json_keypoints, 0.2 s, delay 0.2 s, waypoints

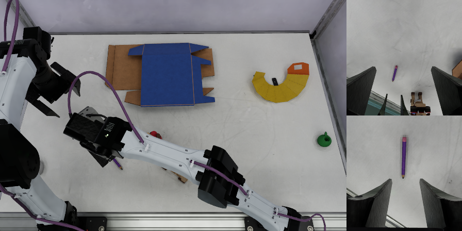R 216 198 93, 30 32 -90, 70 -72 -2, 45. L 356 340 148, 10 14 -99, 81 -58 0, 87. Camera -25 -3 869, 42 1 -91, 0 -100 -1
{"right": {"points": [180.0, 159.5, 200.5, 192.8, 221.3, 93.4, 238.3, 174.7, 91.7]}, "left": {"points": [344.0, 323.4, 266.7, 399.1, 308.6, 148.3, 312.0, 371.1, 148.5]}}

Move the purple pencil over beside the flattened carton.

{"right": {"points": [181.5, 171.9, 173.2, 206.3, 236.3, 69.7, 250.3, 187.8, 70.8]}, "left": {"points": [343.9, 324.0, 266.8, 399.0, 308.5, 148.5, 312.1, 371.2, 148.4]}}
